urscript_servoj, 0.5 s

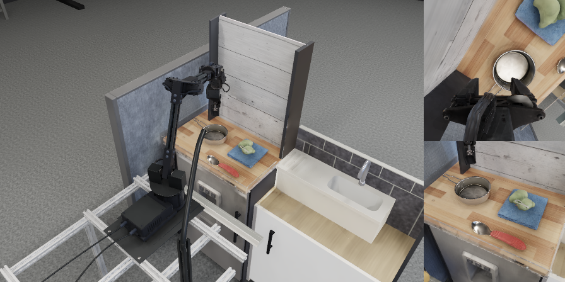R joints 18 28 -10 2 74 -107, 375 124 103, -1 -1 -100, -83 -55 1, 55. Camera -513 -596 902, 59 49 -64, 64 -77 0
servoj([0.3151, 0.4837, -0.1805, 0.0346, 1.3001, -1.8756])
rq_move(4)

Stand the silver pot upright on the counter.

servoj([0.3173, 0.4642, -0.1877, 0.0368, 1.3175, -1.8691])
rq_move(0)
